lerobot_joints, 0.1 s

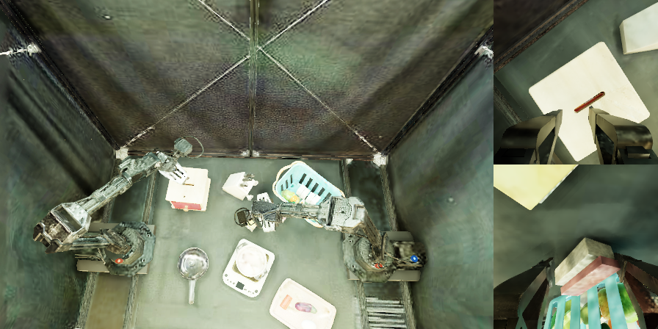R joints -16 32 2 -14 72 -20, 153 -99 20, 15 -33 -93, 98 20 9, 62. L joints 53 -16 31 0 58 -1, 256 274 183, 22 -16 -96, -61 -80 0, 29. Camera -210 6 1259, 43 1 -90, 3 -100 0
{"right_j1.pos": -15.5, "right_j2.pos": 31.9, "right_j3.pos": 2.4, "right_j4.pos": -14.3, "right_j5.pos": 71.8, "right_j6.pos": -19.5, "right_grip.pos": 99, "left_j1.pos": 52.6, "left_j2.pos": -15.7, "left_j3.pos": 31.1, "left_j4.pos": 0.4, "left_j5.pos": 58.2, "left_j6.pos": -1.2, "left_grip.pos": 46}

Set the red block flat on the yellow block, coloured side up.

{"right_j1.pos": -14.9, "right_j2.pos": 31.8, "right_j3.pos": 2.4, "right_j4.pos": -12.8, "right_j5.pos": 72.4, "right_j6.pos": -19.8, "right_grip.pos": 100, "left_j1.pos": 52.6, "left_j2.pos": -15.7, "left_j3.pos": 31.1, "left_j4.pos": 0.4, "left_j5.pos": 58.2, "left_j6.pos": -1.2, "left_grip.pos": 48}
